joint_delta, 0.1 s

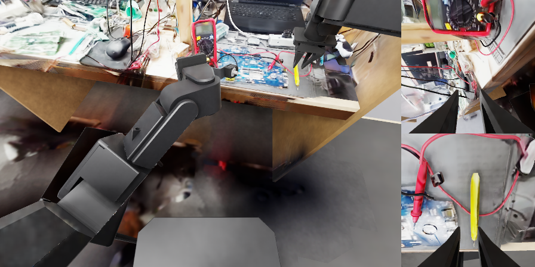R joints -84 33 100 -65 -104 -44 71, 679 -277 48, 0 -2 -100, -22 -98 2, 21. L joints 29 -6 -40 104 -40 -37 -81, 611 66 91, 89 30 -35, -33 -10 -94, 26. Torso joints 134. Base. Camera 219 26 411, 51 0 -86, 0 -100 0

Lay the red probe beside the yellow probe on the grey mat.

R493486492501489427479502 L500500500500500500500502 B500500499
